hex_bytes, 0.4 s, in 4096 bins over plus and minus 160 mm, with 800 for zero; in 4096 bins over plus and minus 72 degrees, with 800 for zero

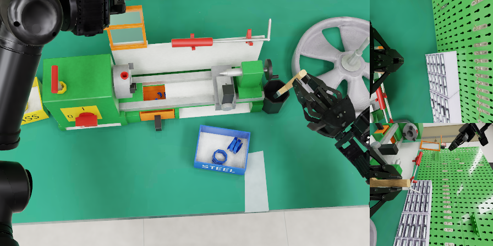R 253 883 421, -58 -2 81, 81 0 58, 17. L -128 712 549, 9 69 72, 99 0 -12, 0. Camera 1089, 0 94 35, 100 0 0

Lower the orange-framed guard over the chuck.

7E78018097FD7FF802FFF7FE8048007FB7FE801FFF
